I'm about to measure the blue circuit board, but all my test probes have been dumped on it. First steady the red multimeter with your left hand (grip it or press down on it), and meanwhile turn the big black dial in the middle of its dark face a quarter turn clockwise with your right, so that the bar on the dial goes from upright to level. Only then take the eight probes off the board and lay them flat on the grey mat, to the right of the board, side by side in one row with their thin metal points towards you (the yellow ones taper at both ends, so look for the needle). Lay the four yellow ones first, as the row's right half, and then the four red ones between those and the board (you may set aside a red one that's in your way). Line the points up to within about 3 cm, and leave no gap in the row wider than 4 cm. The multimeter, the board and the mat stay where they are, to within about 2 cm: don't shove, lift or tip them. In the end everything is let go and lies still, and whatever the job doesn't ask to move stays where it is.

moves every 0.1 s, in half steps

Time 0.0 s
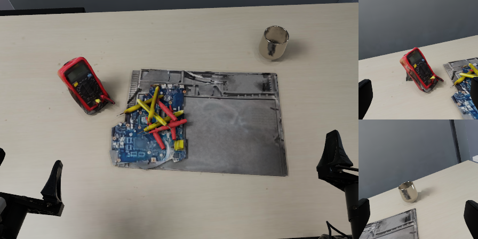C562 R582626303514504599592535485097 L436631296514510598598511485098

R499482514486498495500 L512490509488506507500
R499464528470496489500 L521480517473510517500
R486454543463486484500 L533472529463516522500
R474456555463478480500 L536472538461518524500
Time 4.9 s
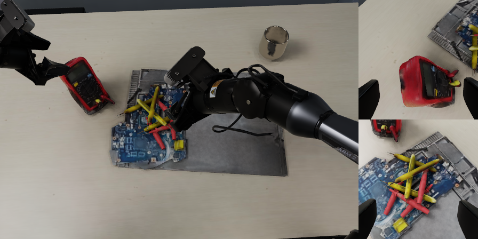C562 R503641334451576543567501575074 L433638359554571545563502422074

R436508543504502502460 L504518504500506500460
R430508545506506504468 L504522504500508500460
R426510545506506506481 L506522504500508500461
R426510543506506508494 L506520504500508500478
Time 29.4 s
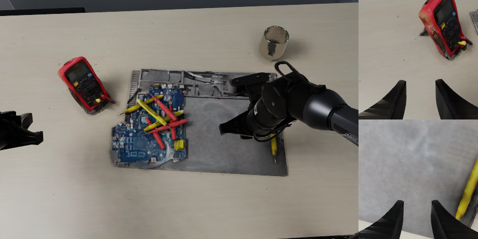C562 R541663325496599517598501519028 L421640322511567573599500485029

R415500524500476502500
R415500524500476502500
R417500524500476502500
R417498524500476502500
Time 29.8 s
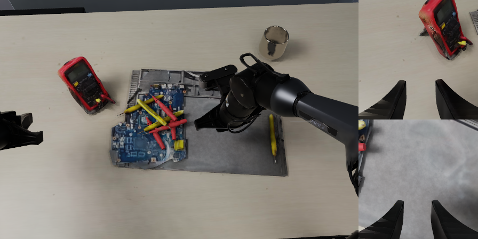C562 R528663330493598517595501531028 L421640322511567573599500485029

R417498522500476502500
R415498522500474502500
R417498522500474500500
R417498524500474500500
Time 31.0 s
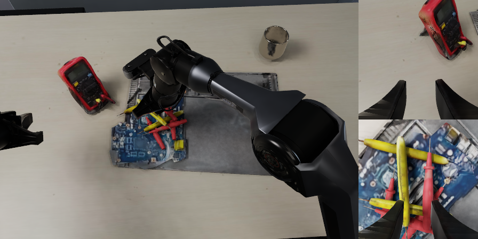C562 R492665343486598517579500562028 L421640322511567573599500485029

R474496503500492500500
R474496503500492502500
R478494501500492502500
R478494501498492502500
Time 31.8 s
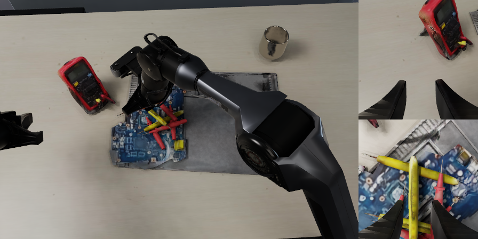C562 R485665346485597517574500567028 L421640322511567573599500485029

R492494496
R496494496
R496494496
R496494496
R496494496
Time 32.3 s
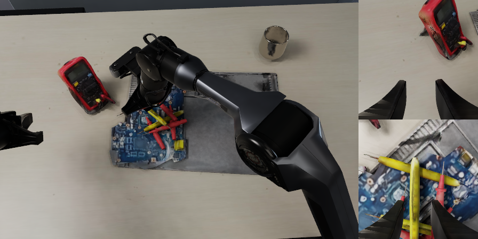C562 R485665346485597517574500567028 L421640322511567573599500485029

R496494496
R498494498
R498494498
R500494498
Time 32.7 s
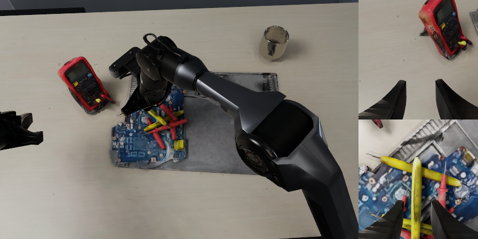C562 R484665345484597516573501568028 L421640322511567573599500485029

R500496500
R500496500
R500496500
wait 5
R498518500494500494500
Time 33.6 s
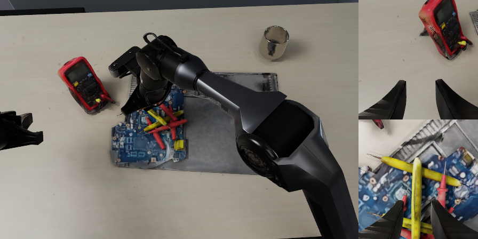C562 R484664346484597516573501568028 L421640322511567573599500485029

R496534498490502490500
R498538498491502488500
R502544496491502488500
R504540498492502490500
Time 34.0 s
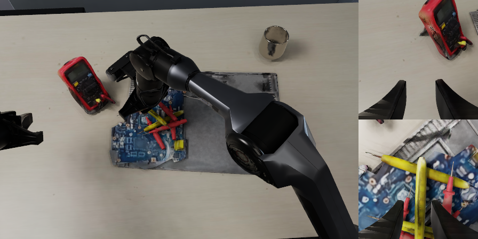C562 R483669345489599511573501569028 L421640322511567573599500485029

R504536502494502492500
R506528502494504494500
R506526502496504496500
R504526502
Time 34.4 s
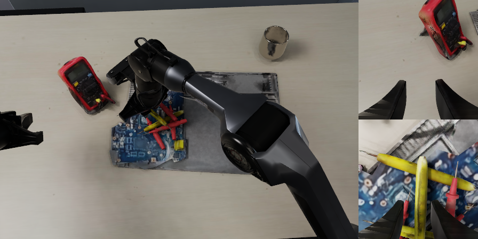C562 R483672345491599509573501568028 L421640322511567573599500485029

R504524504
R504526504
R504528504
R504524504
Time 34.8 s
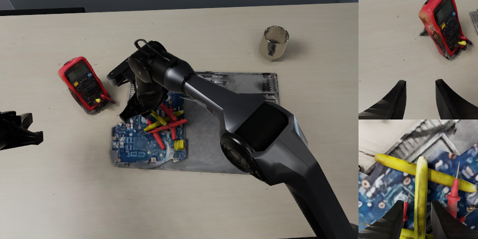C562 R483673345491599509573501568028 L421640322511567573599500485029

R504522502
R504518502
R504516504
R502516504
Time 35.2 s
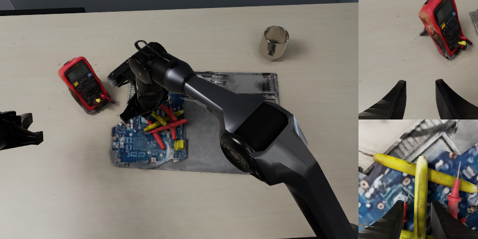C562 R483674345491599509573500568028 L421640322511567573599500485029

R502516504
R504514502
R502508502
R502502502
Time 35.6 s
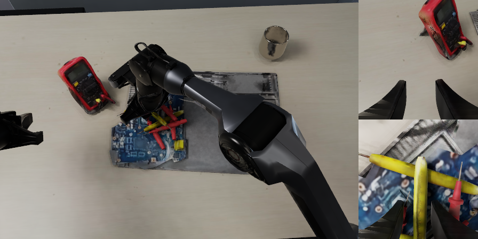C562 R484676345492599508574501567028 L421640322511567573599500485029

hold
R502502502502500498479
R502500502502500498479
R502500502500498500490
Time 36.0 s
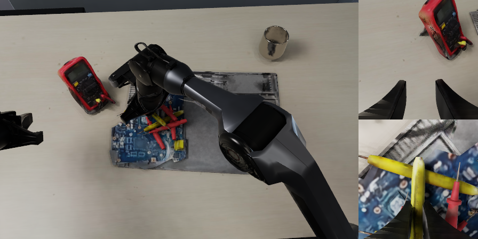C562 R484676345492599509574500567010 L421640322511567573599500485029

hold
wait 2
R500494498502500502500
R500488498
R500470500506500506500
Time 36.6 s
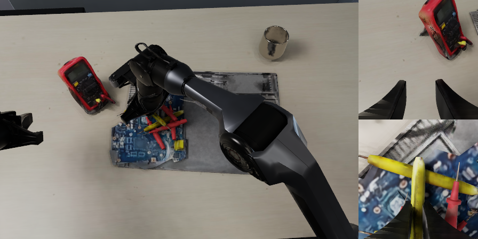C562 R484675345491599510574500567010 L421640322511567573599500485029

R500454500508500508500
R496436502511500513500
R494422506515500517500
R496440506511500513500
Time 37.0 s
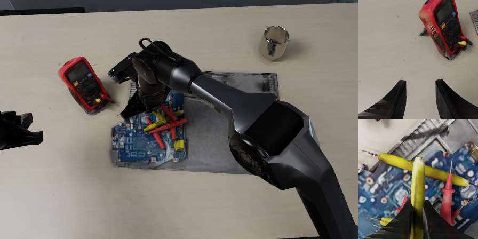C562 R484668345487598515574500567010 L421640322511567573599500485029

R496462506508500508500
R498482504504500504500
R500488504
R500488504
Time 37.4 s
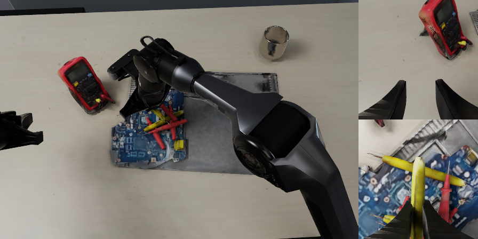C562 R484666345485598516574500567010 L421640322511567573599500485029

R498486504
R500488504
R500490504
R500494502
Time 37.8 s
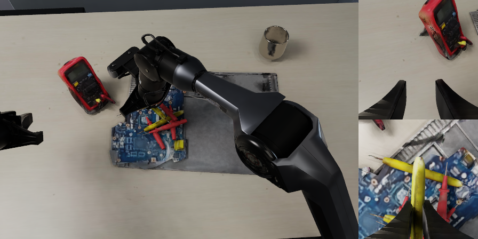C562 R484665345484597517574500567010 L421640322511567573599500485029

hold
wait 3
R528500493500508500500
R559502489500518500500
R577502487498524500500
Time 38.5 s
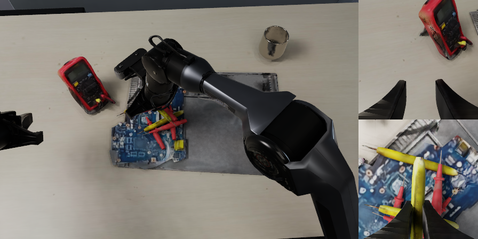C562 R489664343485597517577500564010 L421640322511567573599500485029

R583500490498528500500
R587500490500528500500
R585500490500528500500
R585502490502528500500
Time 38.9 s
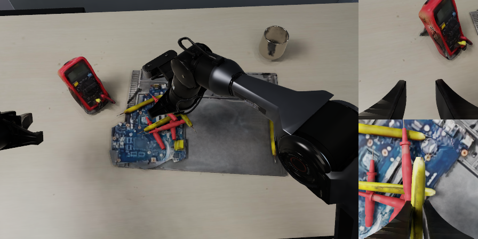C562 R503664341488598518585501552010 L421640322511567573599500485029

R585502490502528498500
R585502490502528498500
R585502488500528498500
R587502488500528498500
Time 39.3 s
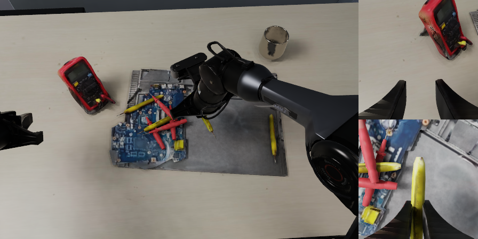C562 R517664338491598520592501538010 L421640322511567573599500485029

R585502488502528500500
R587502488502528500500
R587502488502528500500
R585504488502526498500
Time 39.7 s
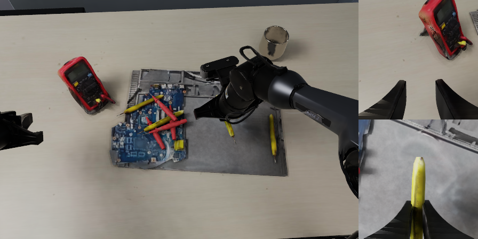C562 R531663336494597522597501524010 L421640322511567573599500485029

R587504488502526498500
R589504486502526498500
R587504486502526498500
R583512486502526500500
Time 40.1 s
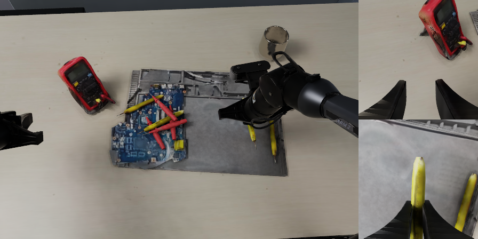C562 R544663334497597524599500511010 L421640322511567573599500485029

R579520488502526500500
R552518492502518500500
R534532496502516498500
R520542499502516498500
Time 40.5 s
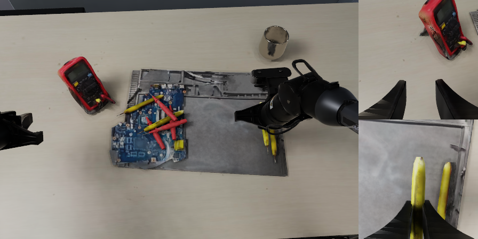C562 R554666332500597526600501499010 L421640322511567573599500485029

R518548499500516500500
R514540497498512500500
R510536496498506498500
R506534498
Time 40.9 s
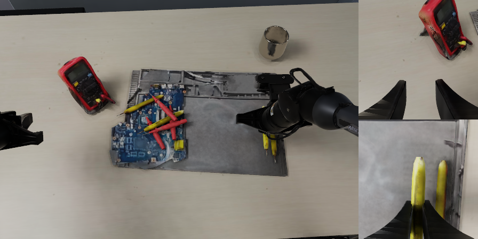C562 R555671332501596527600501493010 L421640322511567573599500485029

R504534498
R502532496
R502528496
R502528496
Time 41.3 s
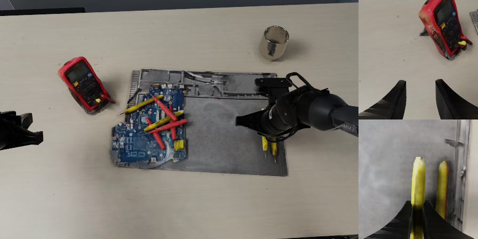C562 R556675332501596527600501493010 L421640322511567573599500485029

R500528494
R500528494
R500524494
R500518494
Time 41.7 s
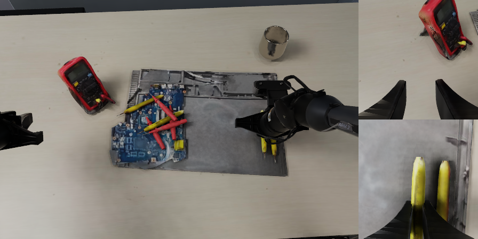C562 R556677332501596528600501492010 L421640322511567573599500485029

R500514494496500498512
R500512494496500498512
R500512492496500498508
R500512494
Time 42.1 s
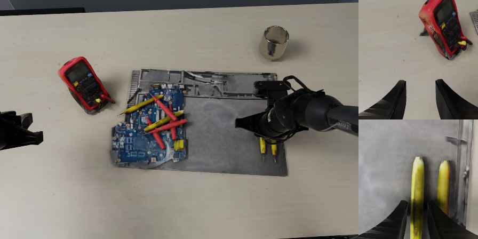C562 R556678332502596527600501492020 L421640322511567573599500485029

R500510494
R500506496
R498502498
R498502498
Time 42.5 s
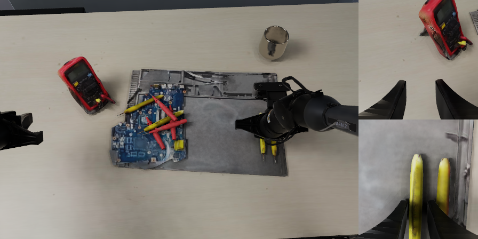C562 R556679332502596526600500492020 L421640322511567573599500485029

hold
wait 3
R500454500498494500500
R498410500498488500500
R468392509496474500508
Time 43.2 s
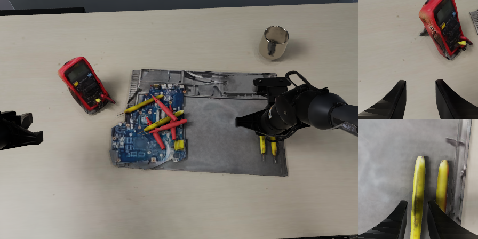C562 R555672332502597526600499497022 L421640322511567573599500485029

R437398513494468500508
R417436516494468500500
R409466516494470500500
R413488514494472500500
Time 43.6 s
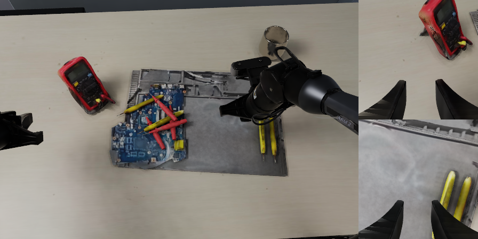C562 R543662335498597524599499514028 L421640322511567573599500485029

R413496514494472498500
R413496514496474500500
R413496516496474500500
R413496516496474500500
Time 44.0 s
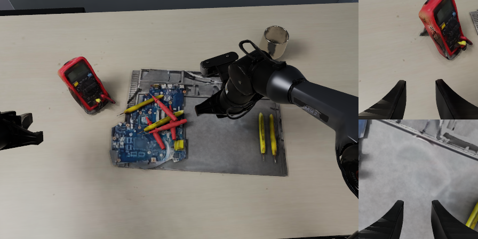C562 R529662339496598521596498529028 L421640322511567573599500485029

R411496516494472500500
R411494514494474500500
R411494514496474500500
R413494514496474502500
